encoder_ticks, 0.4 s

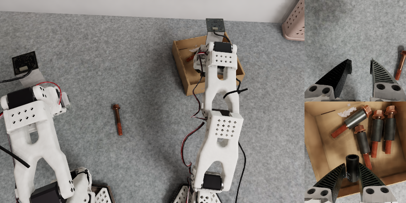R joints 3 49 -50 74 -83, 311 -156 50, 32 -2 -95, -3 -100 2, 17. L joints -29 -28 23 77 -86, 174 179 116, 28 12 -95, 39 -92 0, 27. Camera -2 -6 557, 40 -2 -92, 1 -100 2
2077,2601,1481,2892,1103,17,1722,1726,2311,2922,1065,27

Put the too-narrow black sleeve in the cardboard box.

2075,2637,1484,2863,1108,0,1722,1726,2311,2922,1065,28
